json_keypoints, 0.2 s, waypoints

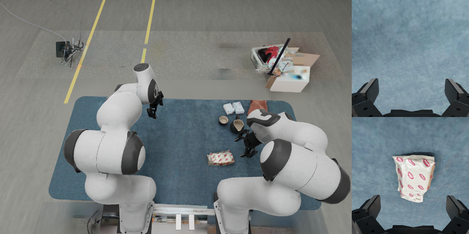R 279 -300 128, -9 49 -86, -98 -18 0, 85. L 449 148 235, -5 -16 -99, 94 -34 0, 85. Camera -187 39 1233, 51 1 -86, 2 -100 0
{"right": {"points": [289.5, -359.7, 231.5, 330.6, -291.1, 127.8, 227.3, -309.6, 127.7]}, "left": {"points": [455.3, 166.4, 353.0, 498.2, 130.0, 234.7, 399.3, 165.1, 234.5]}}

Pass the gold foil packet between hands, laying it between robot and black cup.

{"right": {"points": [289.2, -359.5, 233.7, 329.1, -291.4, 129.4, 226.5, -309.7, 130.3]}, "left": {"points": [455.1, 165.9, 352.9, 497.4, 129.7, 234.5, 398.8, 164.3, 234.8]}}
